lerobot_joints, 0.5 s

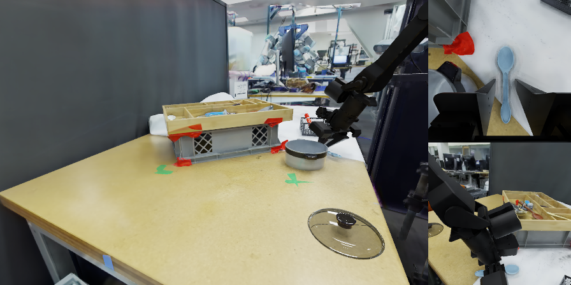R joints -31 116 61 -10 -8 1, 376 -194 27, 42 -8 -90, -47 -87 -14, 34. Camera 234 578 298, 61 -72 -34, -77 -63 -3
{"j1.pos": -30.7, "j2.pos": 116.2, "j3.pos": 60.9, "j4.pos": -10.5, "j5.pos": -8.2, "j6.pos": 1.4, "grip.pos": 40}

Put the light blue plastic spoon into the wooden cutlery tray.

{"j1.pos": -30.9, "j2.pos": 117.4, "j3.pos": 61.2, "j4.pos": -9.2, "j5.pos": -8.1, "j6.pos": 1.2, "grip.pos": 0}
